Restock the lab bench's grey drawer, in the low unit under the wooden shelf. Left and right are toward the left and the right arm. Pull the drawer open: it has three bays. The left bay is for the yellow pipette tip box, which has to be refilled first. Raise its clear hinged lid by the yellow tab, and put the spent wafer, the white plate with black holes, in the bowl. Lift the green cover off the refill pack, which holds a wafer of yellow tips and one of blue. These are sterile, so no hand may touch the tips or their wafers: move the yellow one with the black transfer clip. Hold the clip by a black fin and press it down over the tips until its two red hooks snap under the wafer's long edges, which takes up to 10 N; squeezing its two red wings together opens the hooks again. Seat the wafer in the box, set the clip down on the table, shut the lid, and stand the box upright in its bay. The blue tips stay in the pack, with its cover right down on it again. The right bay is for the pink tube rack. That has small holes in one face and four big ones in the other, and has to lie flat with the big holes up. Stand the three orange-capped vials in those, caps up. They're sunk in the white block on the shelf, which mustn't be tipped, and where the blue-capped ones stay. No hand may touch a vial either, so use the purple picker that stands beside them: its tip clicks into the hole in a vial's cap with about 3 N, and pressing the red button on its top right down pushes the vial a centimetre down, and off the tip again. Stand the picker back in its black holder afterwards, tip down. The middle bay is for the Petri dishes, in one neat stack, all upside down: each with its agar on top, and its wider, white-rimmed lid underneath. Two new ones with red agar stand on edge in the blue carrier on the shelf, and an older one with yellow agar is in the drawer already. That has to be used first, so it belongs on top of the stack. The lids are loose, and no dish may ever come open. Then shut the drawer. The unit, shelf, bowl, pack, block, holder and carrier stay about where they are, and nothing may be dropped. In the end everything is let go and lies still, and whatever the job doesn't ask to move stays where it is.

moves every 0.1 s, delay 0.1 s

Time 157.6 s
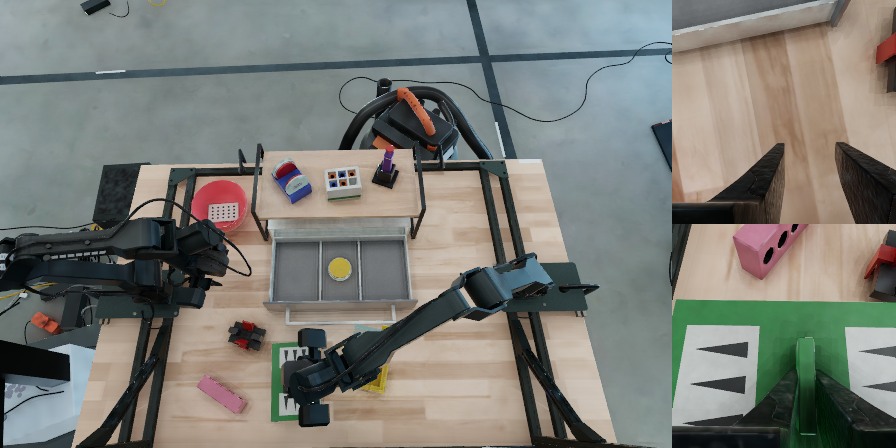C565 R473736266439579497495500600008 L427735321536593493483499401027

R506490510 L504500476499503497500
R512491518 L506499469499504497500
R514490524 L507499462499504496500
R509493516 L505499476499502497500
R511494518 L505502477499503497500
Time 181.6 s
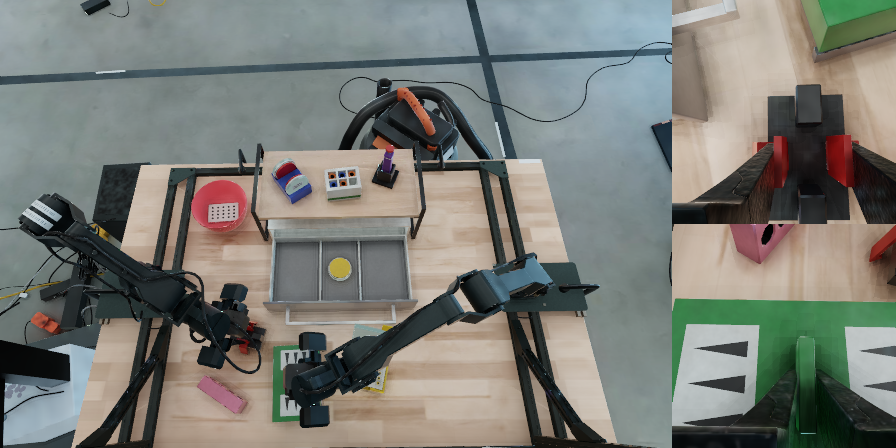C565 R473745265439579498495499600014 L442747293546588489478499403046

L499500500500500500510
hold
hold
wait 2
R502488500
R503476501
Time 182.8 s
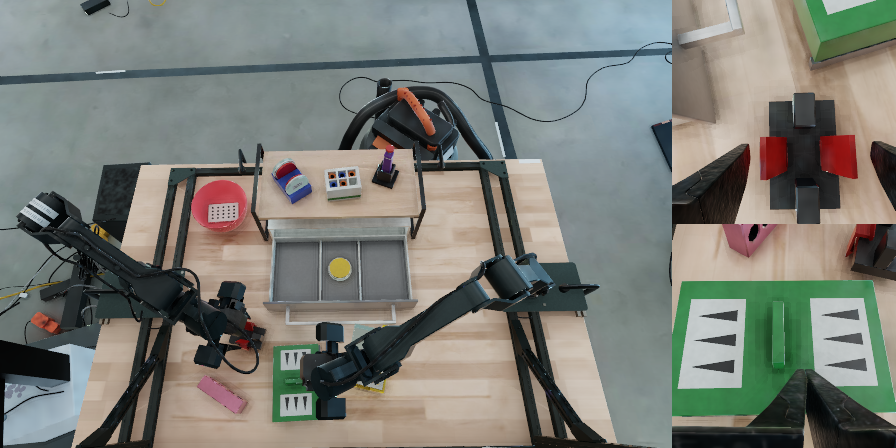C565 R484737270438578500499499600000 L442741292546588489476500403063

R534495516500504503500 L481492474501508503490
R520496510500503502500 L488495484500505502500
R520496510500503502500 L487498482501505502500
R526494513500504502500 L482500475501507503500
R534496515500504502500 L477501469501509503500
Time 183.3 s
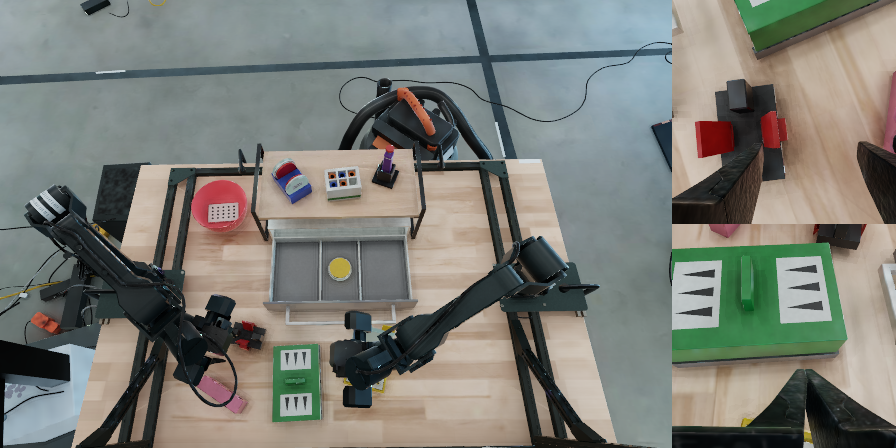C565 R497735276435576504504499600000 L434738281541590485465500406051

R521497509500503502500 L487500481501505502500
R521497510500503502500 L487500481501505502500
R527496513500504502500 L483501477501507503500
R534496516500504502500 L478501471501509503500
R521497509500503502500 L487500482501505502500
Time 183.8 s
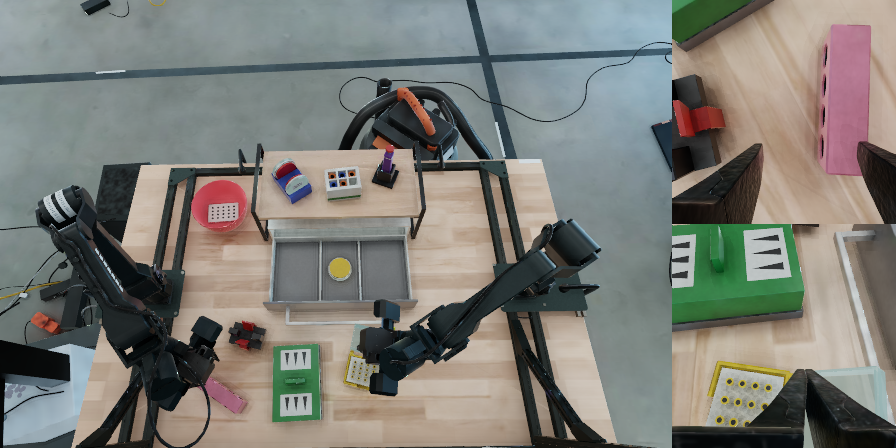C565 R511733282433574508510499599000 L425738269535592482454500411051

R521498509500503502500 L494504490501503501500
R527499513500504503500 L496509493
R534501515500504502500 L494511492500502501500
R521500510500503502500 L497507495
R519502509500503502500 L499503499
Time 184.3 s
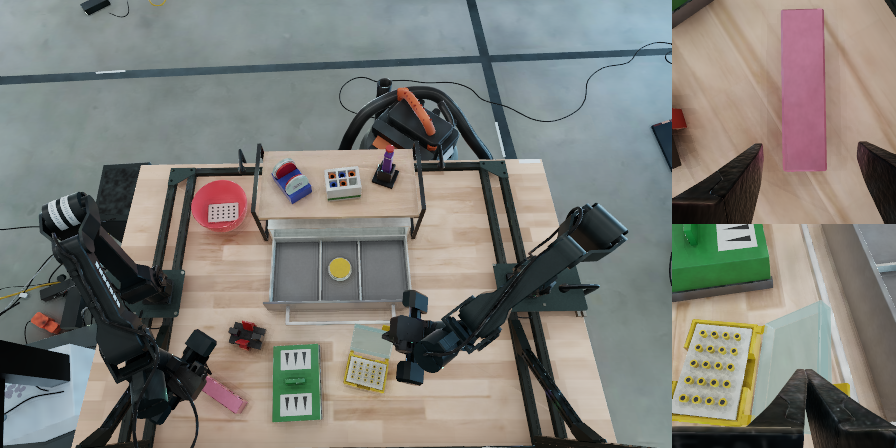C565 R525732287431571512516499599000 L421741264532593481450500414051

R521504511500503502500
R523506511500503501500
R518504508
R513502506500502501500
R511502505
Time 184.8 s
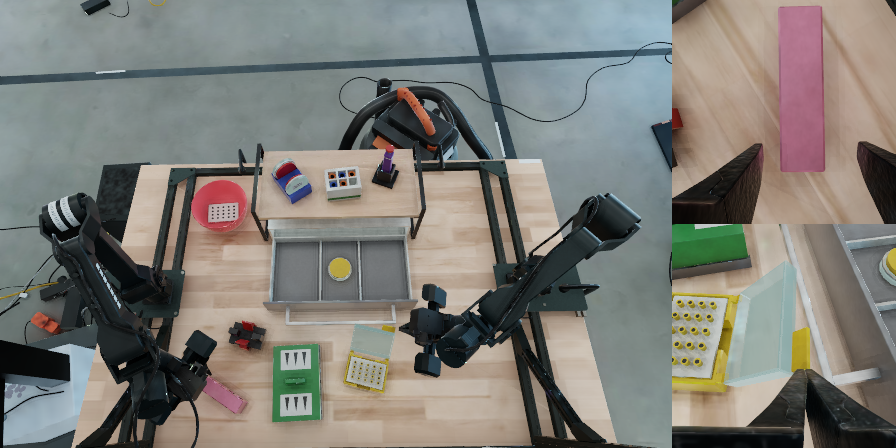C565 R534734291430570514519499598000 L421741264532593481450500414051

R509502505500502501500
R508502504
R506502503
R504501503
R503501503500501501500
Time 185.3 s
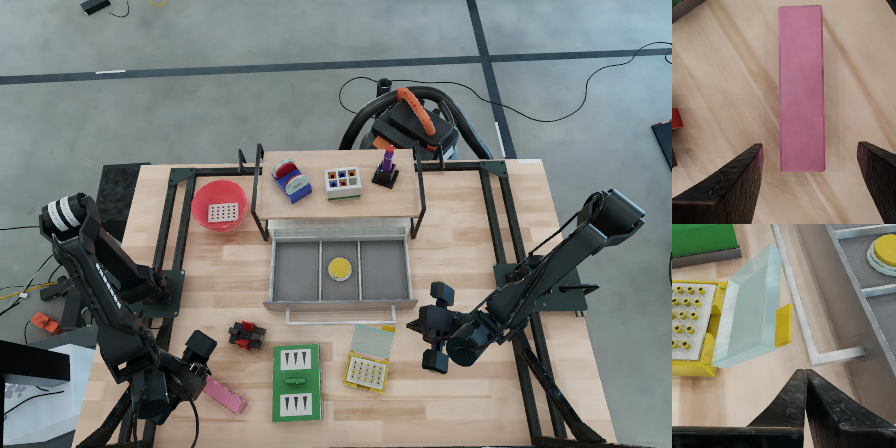C565 R538736293430569516521499598000 L421741264532593481450500414051

R503500502
R504500501
R504500502
R502499502
hold
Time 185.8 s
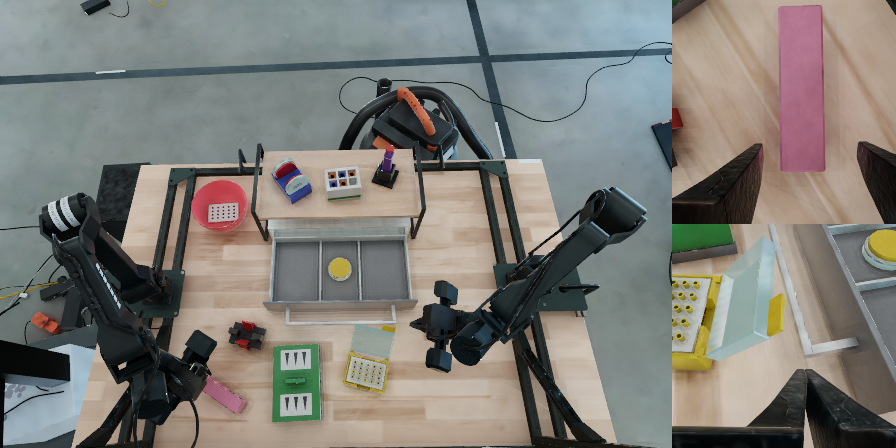C565 R540736294429569516521499598000 L421741264532593481450500414051

hold
hold
R492509502500501501500
R485518504
R481518505500502501500
R480514505
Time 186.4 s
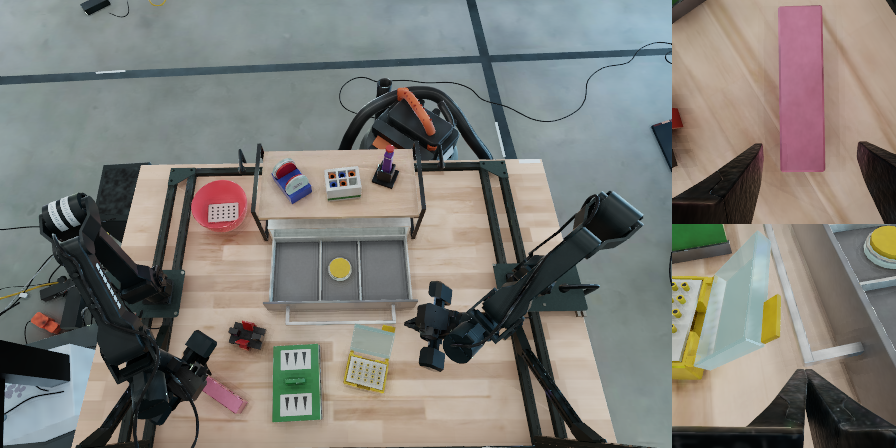C565 R536740295429568517523499597000 L421741264532593481450500414051

R481505503
R483499500
R489491495
R494486491
R496482485
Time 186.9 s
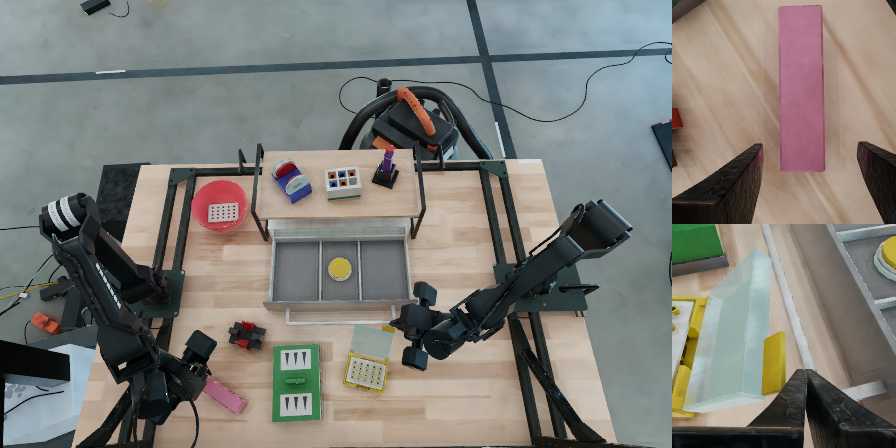C565 R529741295429568518524499597000 L421741264532593481450500414051

R495481481
R494482476
R493484473
R492489470
R491492469
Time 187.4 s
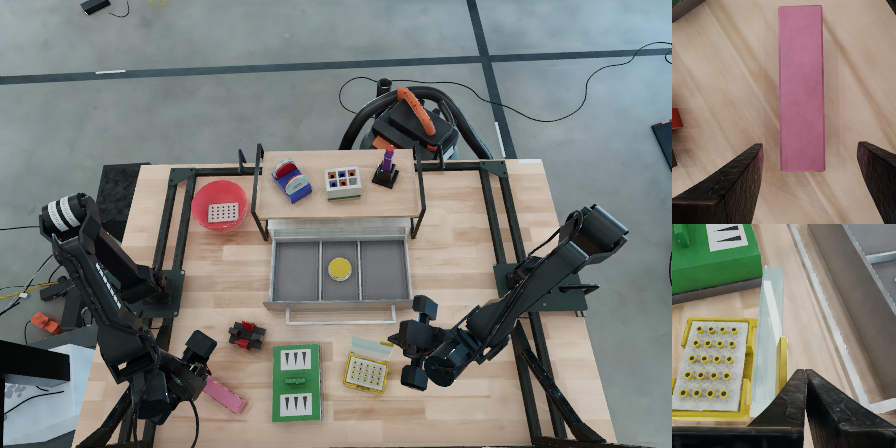C565 R526733284429568518523499597000 L421741264532593481450500414051

R492498469
R492502469
R492508471
R492512471
R493516474499500500500
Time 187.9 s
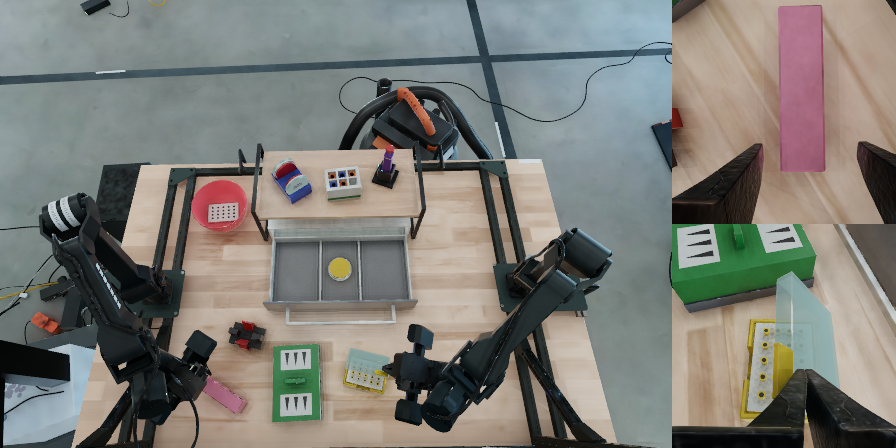C565 R522735268429568518523499597000 L421741264532593481450500414051

R493520476
R495520482
R496518486
R497514490
R497512490
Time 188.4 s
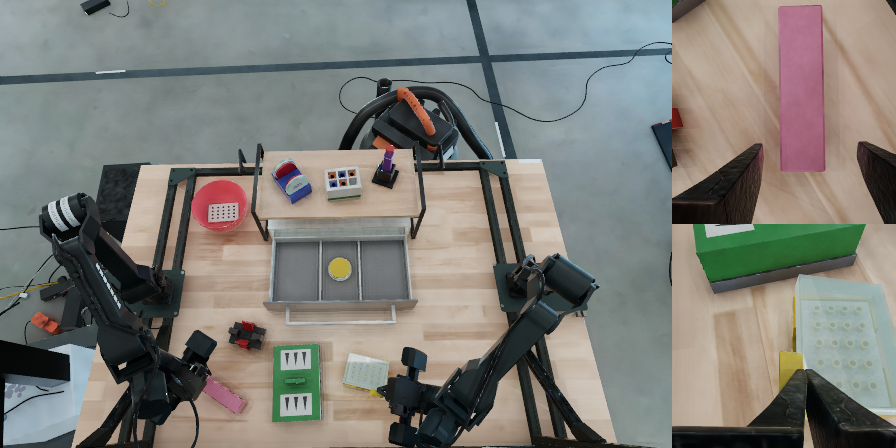C565 R520744260429568517523499597000 L421741264532593481450500414051

R498506494
R499502498
R499492501500500499540
R499482502500500498540
R493483511498500492540
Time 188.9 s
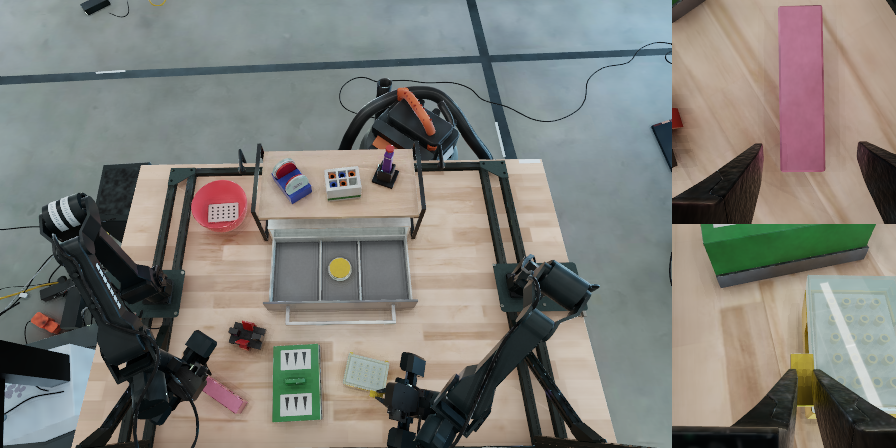C565 R519744258430569518524499597019 L421741264532593481450500414051

R489492518497500489540
R491498515497500490538
R493499512498500492524
R493499511498499493509
R493499511498499494500
